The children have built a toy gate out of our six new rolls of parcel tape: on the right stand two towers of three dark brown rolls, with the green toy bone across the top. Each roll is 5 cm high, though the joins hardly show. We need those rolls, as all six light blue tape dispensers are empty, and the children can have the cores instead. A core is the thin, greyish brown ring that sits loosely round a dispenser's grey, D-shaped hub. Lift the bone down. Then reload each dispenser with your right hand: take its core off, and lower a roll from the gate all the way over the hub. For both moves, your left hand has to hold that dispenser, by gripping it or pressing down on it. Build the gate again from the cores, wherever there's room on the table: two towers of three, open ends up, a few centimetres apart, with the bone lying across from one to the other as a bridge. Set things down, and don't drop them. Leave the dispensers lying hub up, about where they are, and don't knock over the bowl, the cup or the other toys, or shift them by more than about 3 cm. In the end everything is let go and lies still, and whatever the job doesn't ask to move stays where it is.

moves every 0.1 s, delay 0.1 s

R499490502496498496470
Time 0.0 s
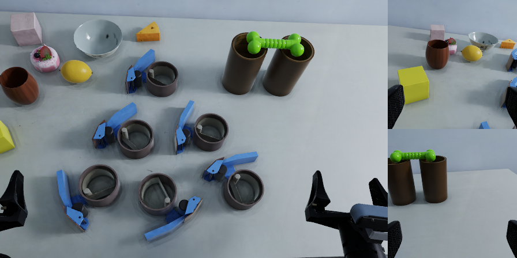C562 R583630297510518598599501490100 L426634294496522597599490507100

R498481505493497492470
R497465512489493485483
R497454517486491479500
R496451525484488475500
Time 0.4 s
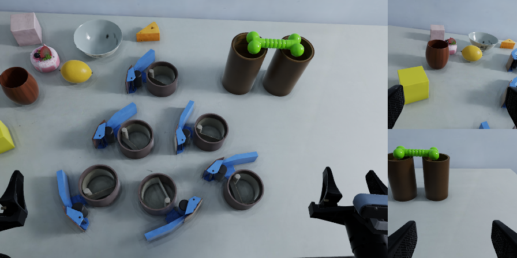C562 R582624299507525596600492495070 L426634294496522597599490507100

R496453531483487474500
R496459538483486474500
R495464543483485474500
R492470549484483476500
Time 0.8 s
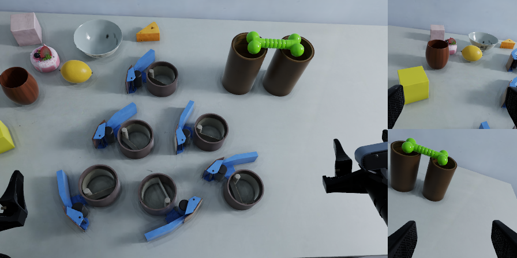C562 R579609309503541591593465513070 L426634294496522597599490507100

R492475552484483477500
R490482556484482477500
R488488559484481477500
R486497561484481478500
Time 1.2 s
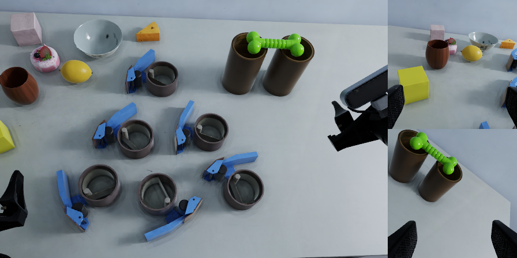C562 R576601326499557582576447537070 L426634294496522597599490507100

R486502562484480478500
R485512563484479478500
R484516562485478479500
R481525560485478479500
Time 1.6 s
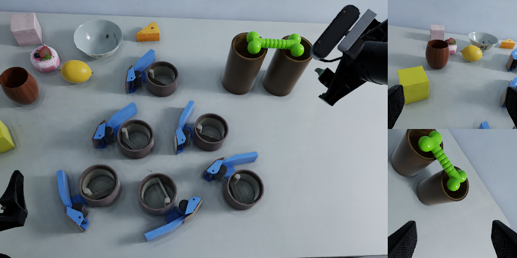C562 R571604347496571570552442562070 L426634294496522597599490507100

R480532559485477480500
R479539554486477481500
R480544551486477482500
R483539539488481485500
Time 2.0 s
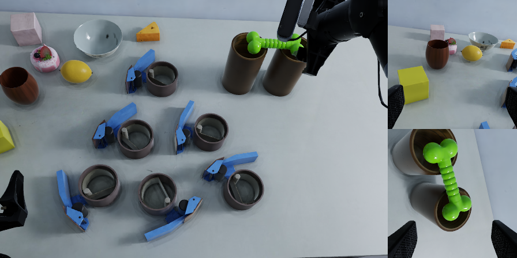C562 R563615366496583556522446581070 L426634294496522597599490507100

R487533529491484488500
R493518515495491493500
R497507507498495496500
R500500503
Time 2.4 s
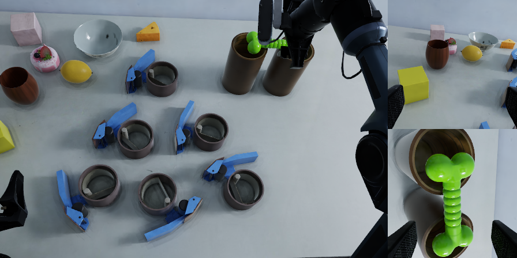C562 R559626374497588547502453588070 L426634294496522597599490507100

R500498502
hold
hold
hold
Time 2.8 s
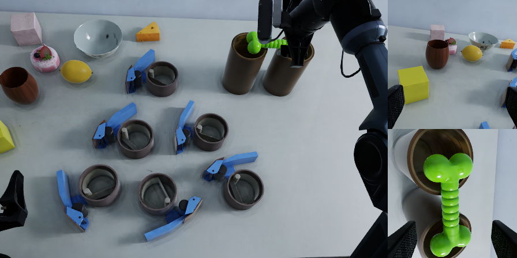C562 R559626375497588547501453588070 L426634294496522597599490507100

hold
hold
hold
R501509503497500500472
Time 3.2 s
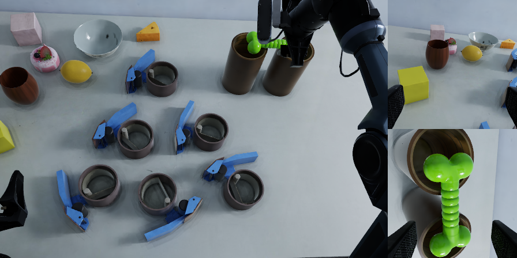C562 R559626375497588547501453588070 L426634294496522597599490507100

R502518507494500500472
R502524509493500500484
R501526509494500500500
R501523509497500501500
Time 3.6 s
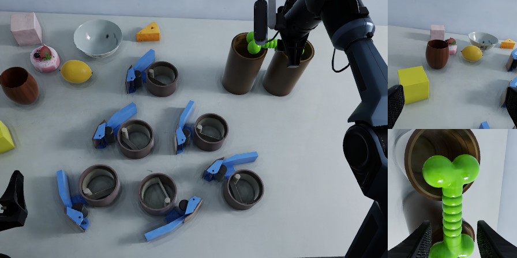C562 R559632377498591542499458591042 L426634294496522597599490507100

R502520510
R502515510
R502513509
R501508506
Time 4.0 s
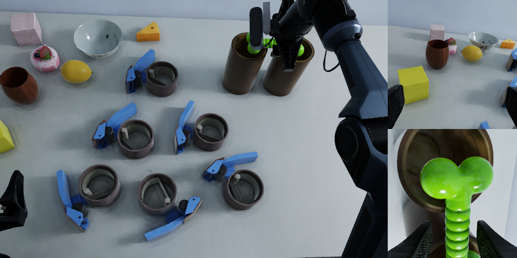C562 R559638379499592540498460592042 L426634294496522597599490507100

R501504504
R501503502500501501470
R501503501500501501470
R501501501500501501483
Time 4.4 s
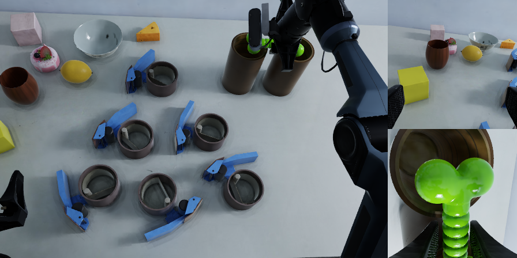C562 R559639380498592540498460592026 L426634294496522597599490507100

R501501501500501501490
R501501501500501502490
R501501501500501501490
R502490495502501501490
R502479490504501501490
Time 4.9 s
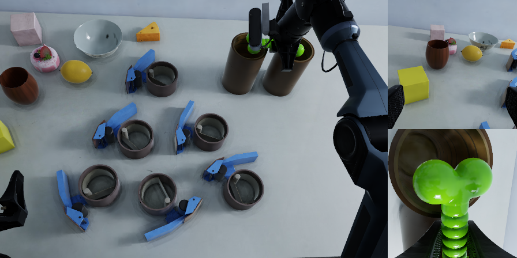C562 R559639380498592540499460592022 L426634294496522597599490507100

R502474480505506501490
R503469473506511501490
R503475467505520500490
R503484463504526500490
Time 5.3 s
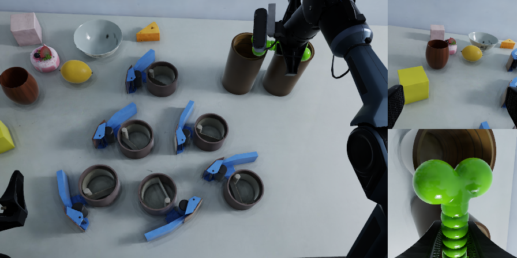C562 R560634373501591542507458591022 L426634294496522597599490507100

R503492460503530500490
R504495460502532500490
R504509461501531501490
R505524461498531502490
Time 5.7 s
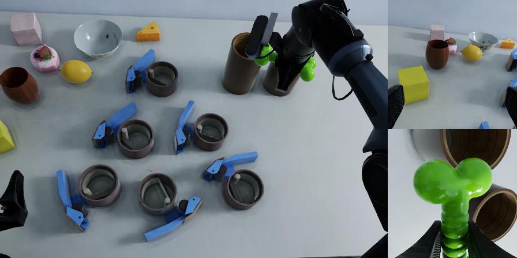C562 R561633361515591540535458584022 L426634294496522597599490507100

R505545463494528505490
R503559467492525507490
R502565471491522509490
R499568474491521511490
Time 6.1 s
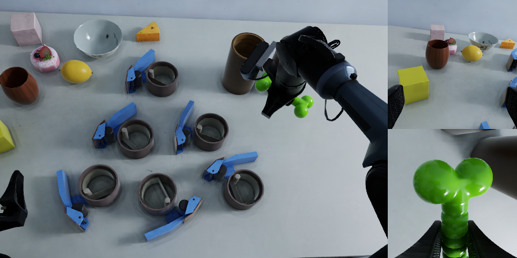C562 R563648349522594526560466572022 L426634294496522597599490507100

R499557479493518510490
R500545484495515508490
R500524492498509505490
R500510497500505503490
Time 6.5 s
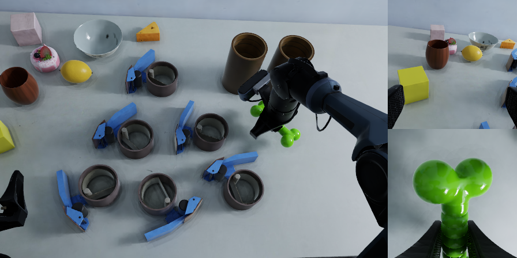C562 R563667342517598513575479562022 L426634294496522597599490507100

R500502499
hold
hold
hold
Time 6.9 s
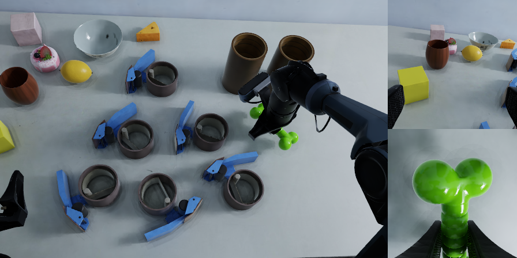C562 R563668342516598513577480560022 L426634294496522597599490507100

hold
hold
hold
hold
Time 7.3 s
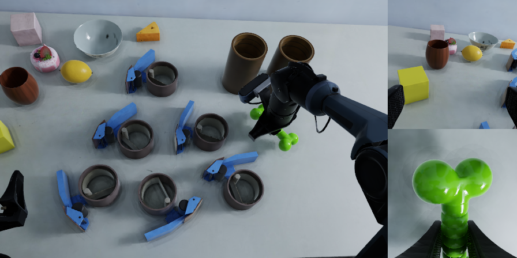C562 R563669342516598512578480560022 L426634294496522597599490507100

hold
R500502501
R500505501
R499506500
R500508500
R500510500
R500510500
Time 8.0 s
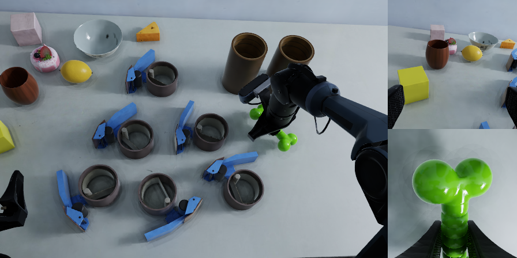C562 R563669342515598514578480559022 L426634294496522597599490507100

R501512499
R501513499
R501512500
R501512500
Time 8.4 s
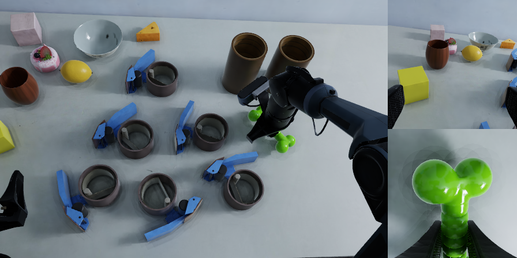C562 R563672342514598514579480559022 L426634294496522597599490507100

R501512500
R502511500
R502509500
R502508499
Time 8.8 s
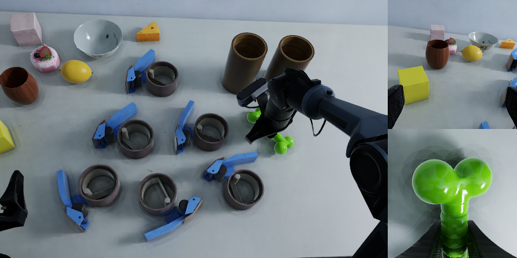C562 R563673342514598514579480558022 L426634294496522597599490507100

R500500500500500500490
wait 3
R500501500500500500523
R500501500500500500523
R500501500500500500515
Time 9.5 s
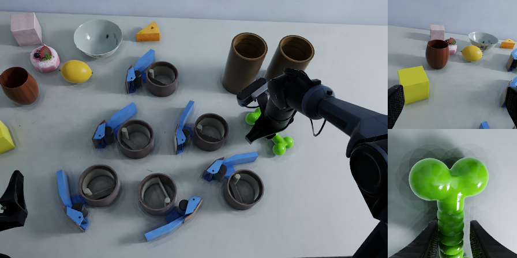C562 R563673342514598514579480558036 L426634294496522597599490507100

hold
hold
hold
hold
R501486499 L499506499496500501460
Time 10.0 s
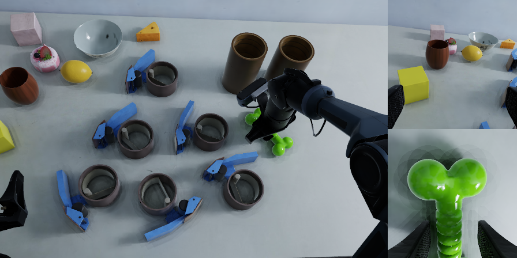C562 R563673342514598514579480558044 L426634294496522597599490507100

R501472499 L499512499491499501460
R496456497500498500540 L498522497484500503460
R490446495501496501540 L499528496478500504460
R465457486502487505540 L501532493475501504460
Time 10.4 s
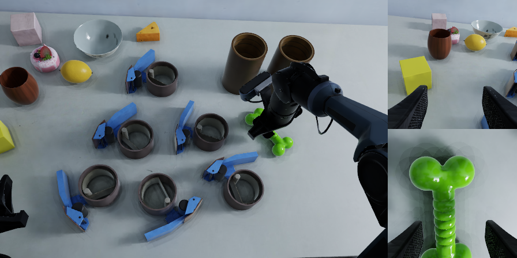C562 R563665342514598515579480558068 L425638294495533594599493508046

R441472478504479508521 L503533491473503504469
R424484471504473511509 L507532488473505501485
R418490469504471513500 L510530487472506499500
R418491469504470513500 L514527486473508496500
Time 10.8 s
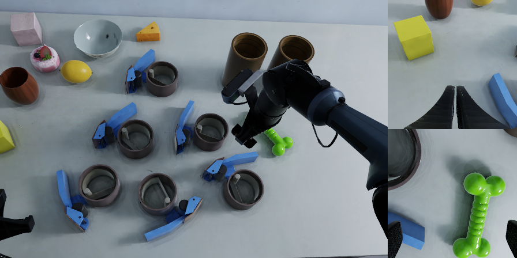C562 R546656335502598520567484572099 L426649290496559581600499506003

R418491470504470514500 L518524485474510494500
R418492469503470514500 L523519485476512490500
R418494469502470514500 L526515486478513487500
R417496468501470514500 L530507490482515483500
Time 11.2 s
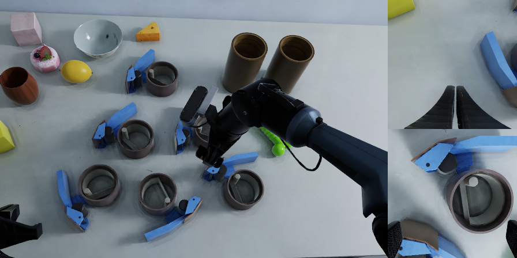C562 R520654324481596520542490590099 L431658285506580560600494498003

R416498469500470514500 L534502493484517481500
R416499470499470514500 L534494497488517479500
R416499470498469514500 L534490500491515477500
R417498469496469514500 L531484505495514475500
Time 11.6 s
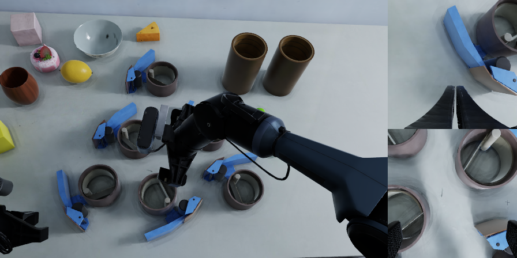C562 R495654313462592509512495599099 L440659282531585542595474485003

R418498468496469513500 L529480508498512474500
R433499471495474510500 L522480510501509478500
R448499474496479508500 L517482510503507483500
R470499483497487505500 L511488506502504489500
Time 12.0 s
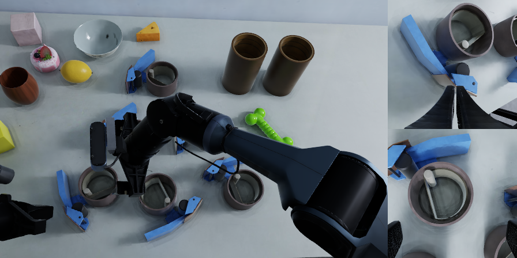C562 R471654304450586492483499598099 L448654284554576535584452475003

R485498490498493502500 L507492504501502493500
R494498494499496501500 L504495502500501496500
R496498495499497501500 L503496501500501497500
R496498495 L503496501500501497500
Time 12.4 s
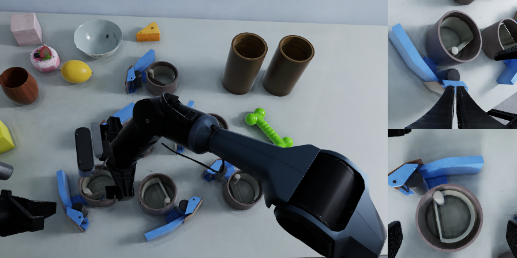C562 R466654301448585488476500597099 L449652285559573534581448472003

R497498495 L504496501500501497500
R497499496 L503497501
R498499498 L502498500
hold
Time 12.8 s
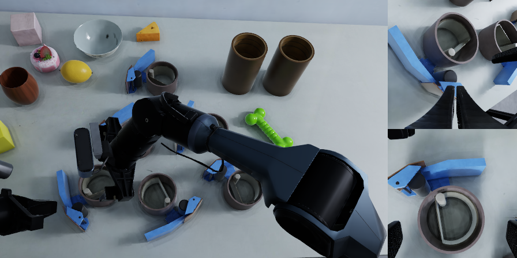C562 R466653301448584486475500597099 L450652285560572534580447472003

hold
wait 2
R494508497 L509506499
R489516494 L517512499
R488523494 L521518500
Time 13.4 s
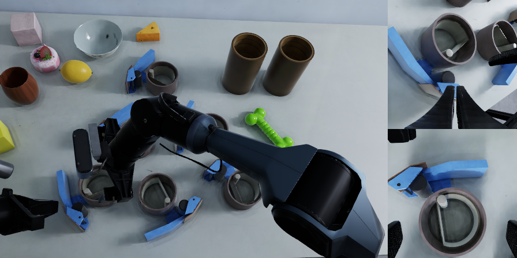C562 R465654300448584485474501596099 L452652285562571534579446470003

R490526497 L520523501499497501500
R495526501 L512523503499496501500
R499528502 L505522503499496502500
R501524502 L500522502500497502500
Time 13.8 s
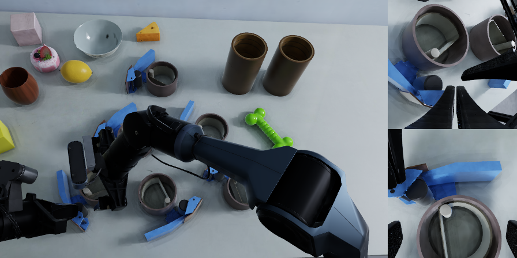C562 R462662298448584484473501596099 L459657285563570533578444471003

R501520502 L498523501501498503500
R501512502 L497517500
R501507502 L497511500
R501504502 L497507499
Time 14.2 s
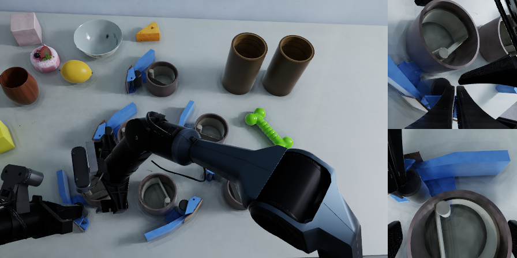C562 R462667298448584484473501596099 L459662286563570535578444471003

R502503501 L496507498
R502503501 L496507498
R502503501 L497507497
R501502501 L497506497
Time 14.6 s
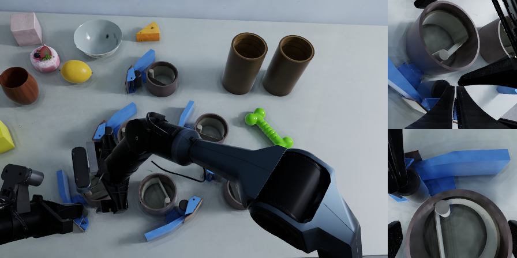C562 R462668298448584485473501596099 L459662286563569535578445471003

L497506497
L498505497
L498505497
L498504497
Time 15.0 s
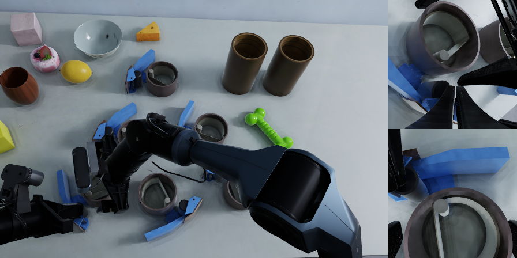C562 R462668298448584485474501596099 L459662287562569536578445471002

R500500500500500499474 L498504497
R500500500500500499474 L498504497
R500500500500500500486 L498504497
R500500500500500500492 L498504497
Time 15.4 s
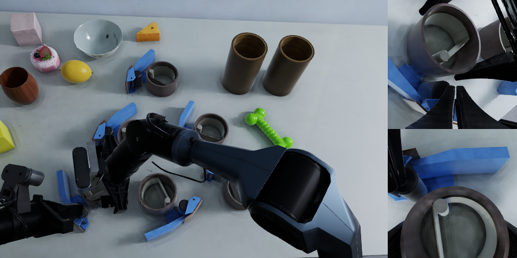C562 R462668298448584485474501597082 L459662287562570536578445471002

R500500500500500500492 L498504497
R500500500500500500492 L498504497
R500489500 L498504497
R501478499 L498504497
R500467499 L498504497
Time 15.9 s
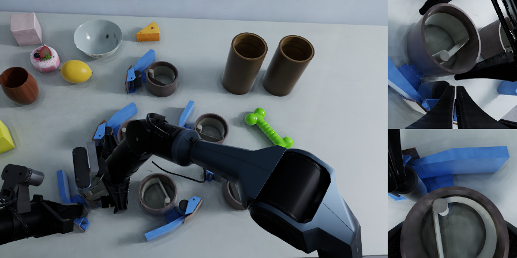C562 R462668298448584485474501597082 L459662287562570536578445471002

R500457500 L498504497
R500446500 L498504497
R502440500 L498504497
R521450508500508501490 L498504497
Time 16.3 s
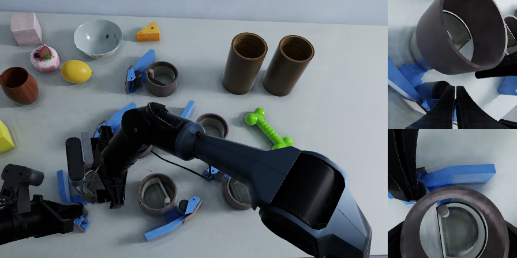C562 R462656298448584485474501597082 L459662287562570536578445471002

R539462516500515500490 L498504497
R558480525500523500490 L498504497
R569493534501528500490 L498504497
R573500537501530501490 L498504497
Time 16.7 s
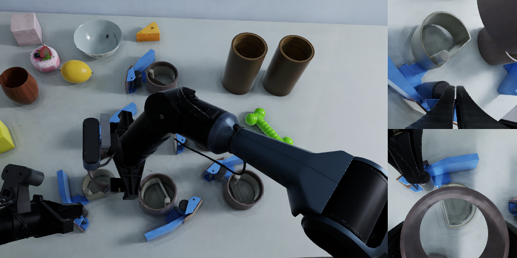C562 R474645302448585492489502599082 L459662287562570536578445471002

R574500538502530502490 L498504497
R574500538502530502490 L498504497
R573499537502531502490 L498504497
R573499536501531502490 L498504497
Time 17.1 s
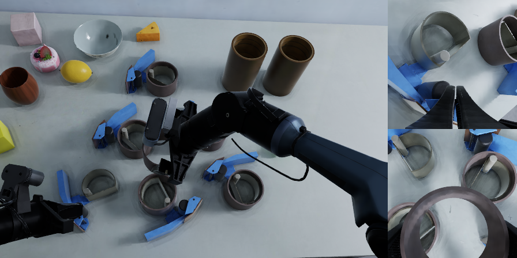C562 R498647314449585510522502598082 L459662287562570536578445471002

R573500536501531502490 L498504497
R575500536501530501490 L498504497
R575501535501530501490 L498504497
R576501534501530501490 L498504497
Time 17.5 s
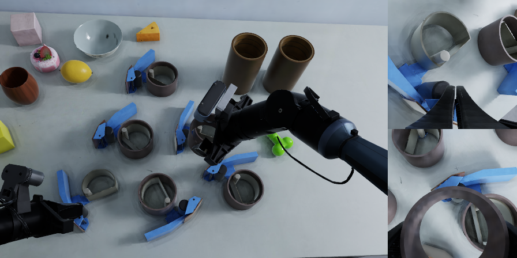C562 R522648326454585526553503585082 L459662287562570536578445471002

R576502534502530501490 L498504497
R577503534502530500490 L498504497
R577504533501530500490 L498504497
R577506533501530500490 L498504497
